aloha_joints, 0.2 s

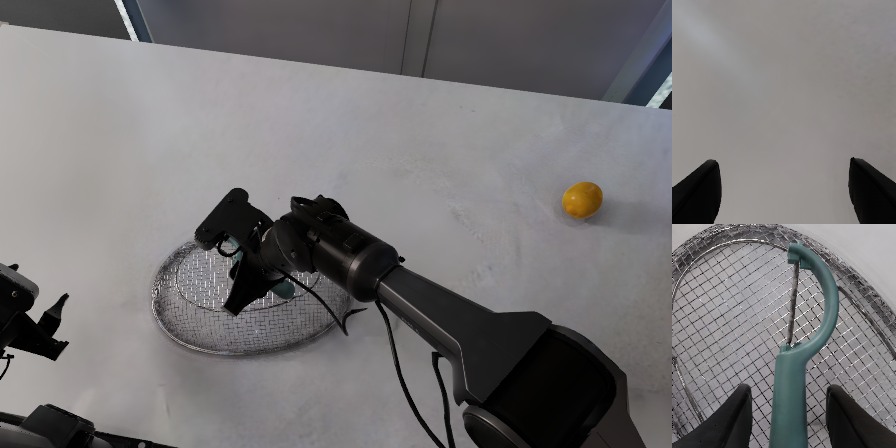R joints 58 123 -96 13 40 -23, 280 160 94, 15 45 -88, 94 -33 -1, 39. L joints 79 81 -11 94 -50 -2, 192 442 90, 79 12 -61, -23 -85 -47, 70. Camera 6 -13 732, 49 10 -86, 19 -98 0
[1.373, 1.417, -0.199, 1.649, -0.866, -0.039, 0.70, 1.004, 2.151, -1.683, 0.233, 0.704, -0.405, 0.39]

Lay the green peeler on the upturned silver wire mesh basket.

[1.373, 1.417, -0.199, 1.649, -0.866, -0.039, 0.70, 1.000, 2.117, -1.679, 0.225, 0.736, -0.398, 0.40]
